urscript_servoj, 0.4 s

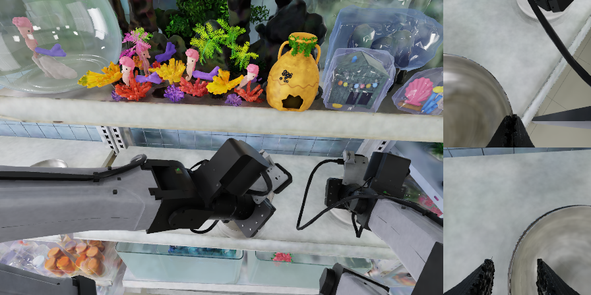R joints -29 56 19 -7 -14 -13, 261 -331 76, 72 -14 -68, -19 -98 0, 34. L joints -65 77 48 -14 -3 -4, 170 -114 148, 35 -64 -68, -87 -50 3, 4. Camera -83 -4 555, 73 -5 -68, -5 -100 2
servoj([-0.5034, 0.9846, 0.3371, -0.1202, -0.2399, -0.2244]) # right
rq_move(162) # right
servoj([-1.1278, 1.3488, 0.8428, -0.2418, -0.0439, -0.0766]) # left
rq_move(243) # left

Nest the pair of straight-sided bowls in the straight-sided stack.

rq_move(255) # right
rq_move(162) # left
